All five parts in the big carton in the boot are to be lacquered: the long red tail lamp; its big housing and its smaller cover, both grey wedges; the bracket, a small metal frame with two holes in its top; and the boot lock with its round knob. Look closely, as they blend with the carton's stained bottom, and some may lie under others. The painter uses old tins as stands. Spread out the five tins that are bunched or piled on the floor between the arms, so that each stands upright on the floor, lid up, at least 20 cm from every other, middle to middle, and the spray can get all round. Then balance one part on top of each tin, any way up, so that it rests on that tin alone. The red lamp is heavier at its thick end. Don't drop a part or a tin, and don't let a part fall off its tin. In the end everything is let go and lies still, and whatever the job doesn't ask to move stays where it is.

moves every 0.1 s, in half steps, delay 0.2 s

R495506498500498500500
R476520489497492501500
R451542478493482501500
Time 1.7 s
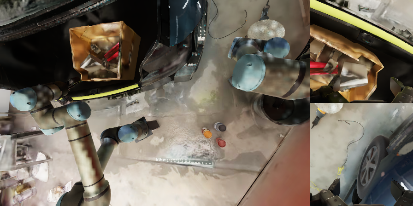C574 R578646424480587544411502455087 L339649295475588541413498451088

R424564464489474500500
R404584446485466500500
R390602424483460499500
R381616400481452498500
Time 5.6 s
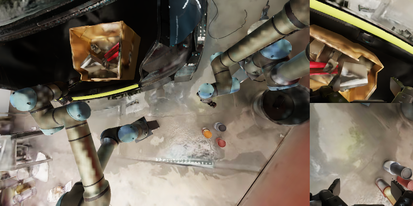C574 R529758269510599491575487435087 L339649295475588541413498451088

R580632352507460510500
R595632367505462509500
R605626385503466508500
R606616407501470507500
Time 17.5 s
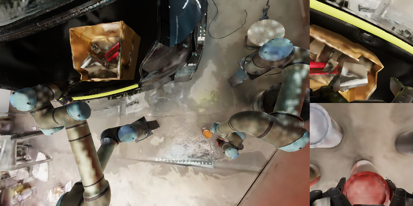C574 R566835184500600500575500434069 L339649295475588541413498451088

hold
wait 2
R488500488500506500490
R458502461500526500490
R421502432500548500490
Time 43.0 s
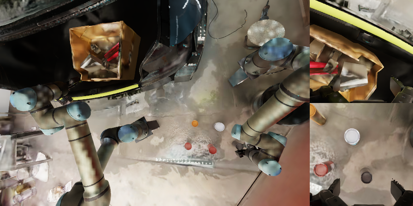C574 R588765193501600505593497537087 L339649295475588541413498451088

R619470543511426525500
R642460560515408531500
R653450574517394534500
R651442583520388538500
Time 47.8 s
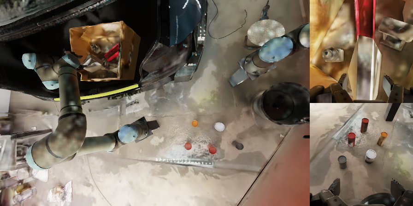C574 R648739227443581483459490591087 L320683346514592535539528412067

L505518509
L503518508501502498500
L503518508
L505520509
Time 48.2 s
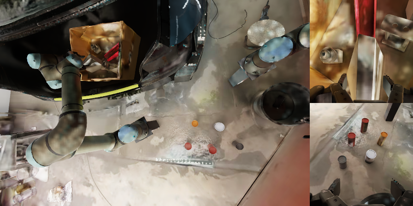C574 R648739227443581483459490591087 L320687347514592535539527412067

L504516506
L504514506
L503510503
L504508502
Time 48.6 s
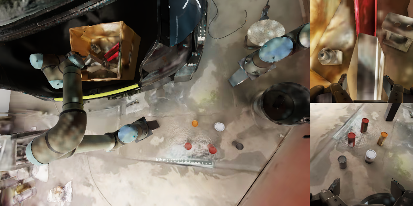C574 R648739227443581483459490591087 L321690349515592536539528412067

L502504501500500500460
L502502501500500500460
L502500501500500500460
L502500501500500500460
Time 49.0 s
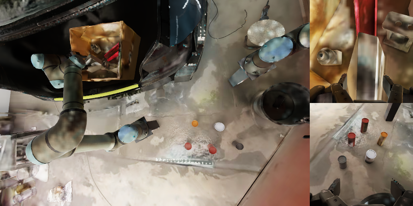C574 R648739227443581483459490591087 L321691349515592536539528412066

L502498501500500500460
L502496501500500500460
L500486500
L500476500
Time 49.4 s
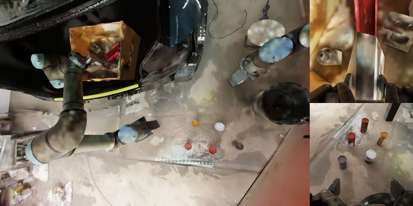C574 R648739227443581483459490591087 L321691349515592536539528412050

L500466500
L500466500
L500476500
L499488502
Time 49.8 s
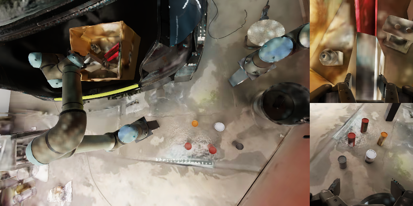C574 R648739227443581483459490591087 L321688349515592535539527412050

L500496500
L500496500
L500496500
L500496500
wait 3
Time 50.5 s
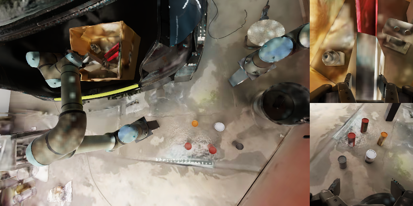C574 R648739227443581483459490591087 L321686349515592536539527412050

hold
L502488495501502503490
L512458474500506504490
L527416444500512509490
L542376411500518511490
L556350381501524513490
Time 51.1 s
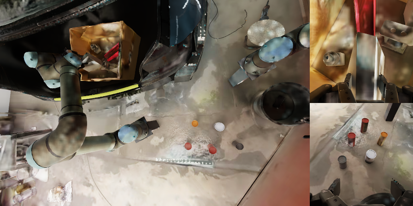C574 R648739227443581483459490591087 L322681346514592536536528411050

L567340352500526515490
L578344327501528518490
L583358311501528518490
L583380302501530518490
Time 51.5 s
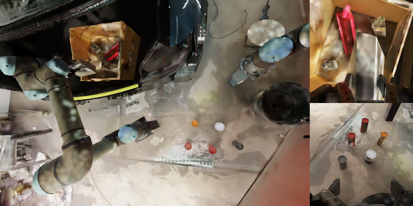C574 R648739227443581483459490591087 L331658327512593534523530408050

L577404311500526515490
L568428331498522514490
L553452368500518511490
L532474415499512506490
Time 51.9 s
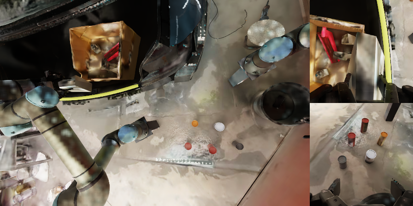C574 R648739227443581483459490591087 L346635292508594532502532405050

L513490462
L502498490
hold
hold
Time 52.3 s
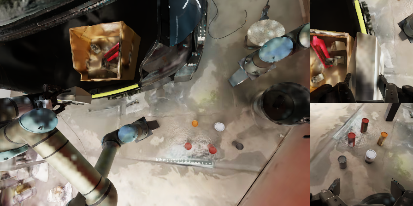C574 R648739227443581483459490591087 L353628273506595531493532405050

hold
L507502503500504500490
L526506512498516499490
L553516519496534498490
L581524525495552496490
L607532524494566495490
L630534519493578492490
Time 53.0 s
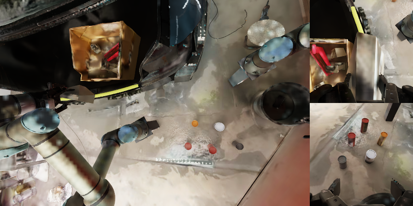C574 R648739227443581483459490591087 L357629275509595530484531406050

L644538506493588492490
L651538491493596490490
L654538471492602490490
L650536454490606489490
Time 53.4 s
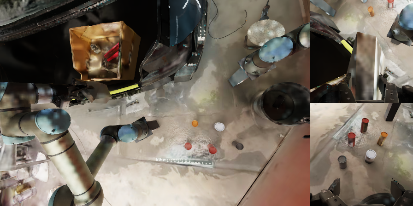C574 R648739227443581483459490591087 L383636278526595515438529427050

L639536435490604489490
L625532423491602487490
L608530412491596487490
L589524409491592487490
